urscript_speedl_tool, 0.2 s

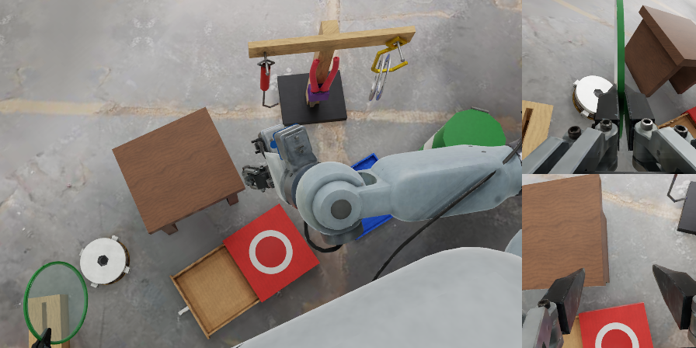R -2 909 250, -32 86 40, 89 13 44, 59. L -399 982 -61, 11 39 91, 90 -42 7, 5. Camera 1200, 0 97 24, 100 0 0

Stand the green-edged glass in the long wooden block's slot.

speedl(in_tool([0.000, 0.006, 0.001, 0.00, 0.00, 0.00]), a=5) # right
rq_move(103) # right
speedl(in_tool([-0.035, -0.091, -0.094, 0.37, -0.06, 0.51]), a=5) # left
rq_move(255) # left
